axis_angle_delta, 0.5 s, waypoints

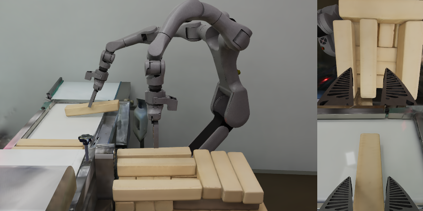R 629 -543 88, 34 -12 -93, -34 -94 -1, 98. L 492 339 187, 0 0 -100, 30 96 0, 90. Camera 977 1682 876, -33 -88 -34, -94 35 0

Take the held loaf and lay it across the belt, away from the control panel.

right position: -2.2 0.9 0.1; rotation: -0.75 -0.58 -0.31 0.6; gripper: 9.9
left position: 0.0 0.0 0.0; gripper: 8.9
